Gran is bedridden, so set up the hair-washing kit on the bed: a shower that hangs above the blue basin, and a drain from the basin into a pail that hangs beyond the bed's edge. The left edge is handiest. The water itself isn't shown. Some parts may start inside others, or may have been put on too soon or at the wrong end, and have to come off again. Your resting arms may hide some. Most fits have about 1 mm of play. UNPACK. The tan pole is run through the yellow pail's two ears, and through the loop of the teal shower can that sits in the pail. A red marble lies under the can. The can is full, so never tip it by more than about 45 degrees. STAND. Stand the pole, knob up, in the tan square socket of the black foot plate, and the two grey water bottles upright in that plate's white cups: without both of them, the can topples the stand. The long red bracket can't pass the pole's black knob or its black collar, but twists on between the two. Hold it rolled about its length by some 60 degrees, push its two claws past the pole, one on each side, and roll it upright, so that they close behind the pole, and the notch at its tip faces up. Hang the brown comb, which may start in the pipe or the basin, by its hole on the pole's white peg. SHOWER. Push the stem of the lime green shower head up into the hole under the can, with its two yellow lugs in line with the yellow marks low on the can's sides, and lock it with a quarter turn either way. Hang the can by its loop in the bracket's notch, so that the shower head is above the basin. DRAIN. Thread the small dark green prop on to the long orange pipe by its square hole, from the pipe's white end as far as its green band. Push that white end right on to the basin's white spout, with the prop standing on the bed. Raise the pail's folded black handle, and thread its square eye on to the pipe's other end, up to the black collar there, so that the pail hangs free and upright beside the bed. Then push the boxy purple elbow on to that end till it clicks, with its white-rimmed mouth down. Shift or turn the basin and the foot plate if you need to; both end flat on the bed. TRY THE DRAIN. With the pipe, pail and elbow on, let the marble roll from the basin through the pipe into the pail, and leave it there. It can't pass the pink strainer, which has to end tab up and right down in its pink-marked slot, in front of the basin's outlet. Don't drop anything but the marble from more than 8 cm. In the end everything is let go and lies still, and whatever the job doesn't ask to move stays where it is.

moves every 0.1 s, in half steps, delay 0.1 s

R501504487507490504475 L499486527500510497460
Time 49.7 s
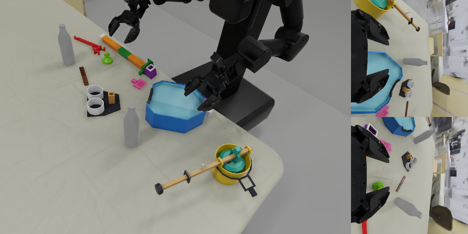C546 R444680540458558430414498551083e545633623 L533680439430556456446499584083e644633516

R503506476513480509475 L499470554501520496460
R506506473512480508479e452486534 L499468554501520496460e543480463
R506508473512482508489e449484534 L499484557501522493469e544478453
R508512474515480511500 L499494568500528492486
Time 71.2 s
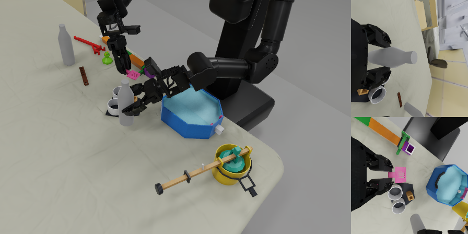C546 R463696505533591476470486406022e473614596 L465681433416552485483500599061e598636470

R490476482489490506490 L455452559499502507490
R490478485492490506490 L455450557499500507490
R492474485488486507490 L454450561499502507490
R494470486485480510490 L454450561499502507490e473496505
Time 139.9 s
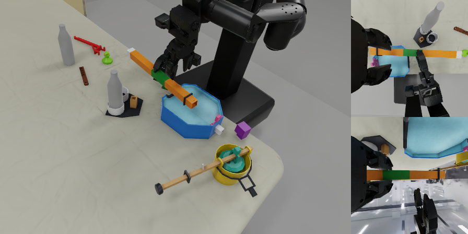C546 R497672472454510412491401494033e547639608 L521658458508598516571483568051e586585431

R501504496e465506503 L466518501496504493500
R504502498e456506506 L469516504496506493500
R507498496 L476514502496504493500
R510498495 L480510501497504494500
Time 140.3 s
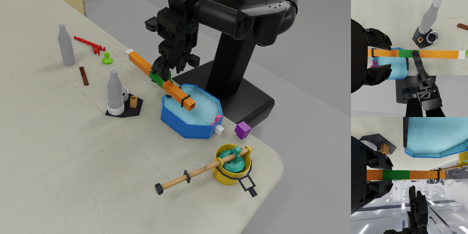C546 R495673471454510412491401493033e542640606 L515661458514598513572481567051e577585434

L483508501
Re468502502 L484506499498502496500
Re461504504 L486506500e476488511
R503496497 L486506500497502497500
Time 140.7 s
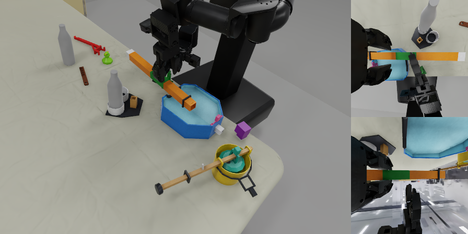C546 R496673471454510412491401493033e540641607 L511663459517598512573480565051e572584436

L486504500497502497500
L492504500
Re476502499
Re476502499
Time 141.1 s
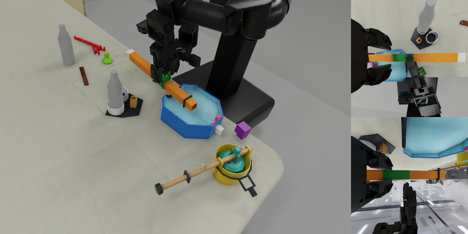C546 R496673470454510412492401493033e538641607 L509664459518598510573479565051e569583438

hold
hold
hold
hold
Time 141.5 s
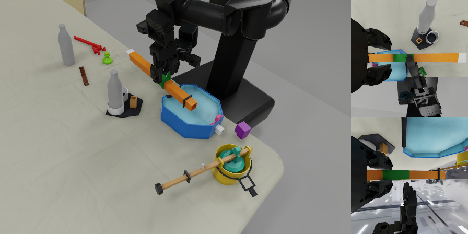C546 R496673470454510412492401493033e535641607 L509664459518598510573479565051e569583438

hold
hold
hold
hold
